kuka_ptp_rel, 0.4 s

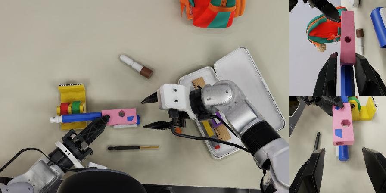R joints -65 -59 65 12 54 -5 60, 266 -37 75, -13 88 -46, 99 15 0, 45. L joints -24 71 -63 -35 47 26 22, 248 53 71, 74 -67 -10, 1 16 -99, 17. Camera 60 -42 913, 28 2 -96, 6 -100 0

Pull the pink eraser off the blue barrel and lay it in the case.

R: PTP_REL {A1 0.09, A2 -0.21, A3 0.14, A4 -0.17, A5 -0.04, A6 -0.22, A7 -0.12}
R: GRIP(46.1)
L: PTP_REL {A1 0.00, A2 -0.06, A3 0.00, A4 -0.01, A5 0.00, A6 0.00, A7 -0.02}
L: GRIP(0.0)
